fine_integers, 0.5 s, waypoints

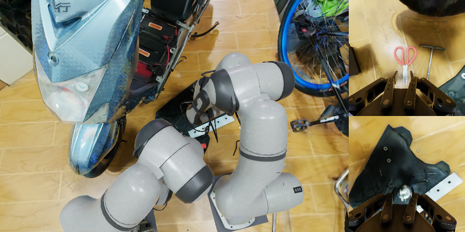R 456 -235 63, 0 -2 -100, -50 -87 2, 46. L 180 96 52, 11 24 -96, 91 -41 0, 40. Camera 87 -4 1212, 30 -7 -95, -23 -97 0
45614,-23513,6288,30203,-8002,69,4602,17985,9609,5235,-25020,-16098,-3411,3996

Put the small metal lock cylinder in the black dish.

36688,-20048,11415,30667,-6606,-174,588,17288,10818,9080,-23596,-17704,-553,4028
